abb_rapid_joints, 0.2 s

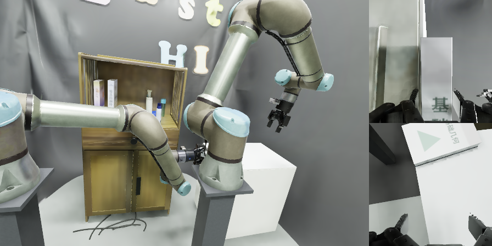R joints 18 -68 99 -109 -85 28, 314 -770 91, 3 22 -98, 99 -17 -1, 88. L joints 26 8 51 -240 -107 91, 432 -458 -121, 16 -99 1, -1 1 100, 54. Camera -462 -28 344, 92 -26 -28, -23 -97 12
T_ROB_R: MoveAbsJ [17.7,-68.3,98.8,-109.3,-84.8,27.7], vmax, fine, tool0;
T_ROB_R: g_MoveTo 87.6;
T_ROB_L: MoveAbsJ [25.9,8.5,50.6,-239.8,-107.1,90.8], vmax, fine, tool0;
T_ROB_L: g_MoveTo 53.8;

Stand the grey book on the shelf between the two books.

T_ROB_L: MoveAbsJ [25.9,8.5,50.6,-239.7,-107.1,90.7], vmax, fine, tool0;
T_ROB_L: g_MoveTo 13.6;
